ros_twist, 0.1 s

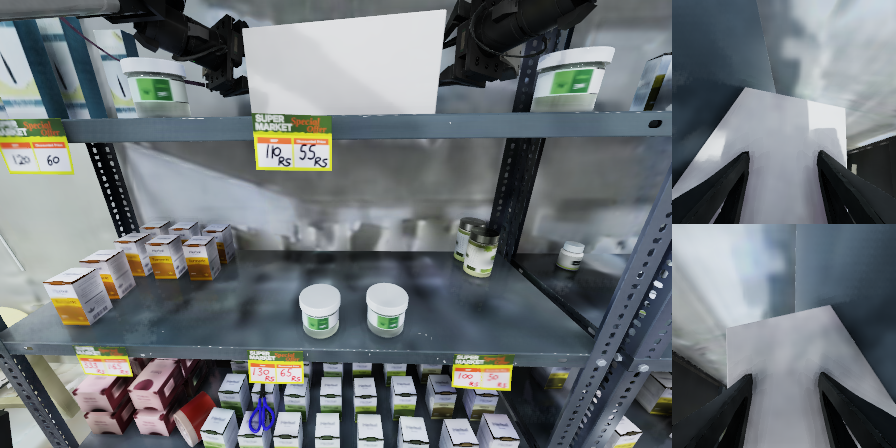R 436 -166 464, 88 42 -22, -26 5 -96, 54. L 489 155 460, 74 -62 -26, 30 -5 95, 55. Camera -80 -4 377, 93 4 -37, 3 -100 -1

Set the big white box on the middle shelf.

right_twist: {linear: {x: -0.013, y: 0.001, z: -0.018}, angular: {x: -0.04, y: 0.13, z: 0.04}}
right_gripper: {position: 0.054}
left_twist: {linear: {x: -0.014, y: -0.001, z: -0.015}, angular: {x: 0.05, y: 0.12, z: -0.06}}
left_gripper: {position: 0.054}
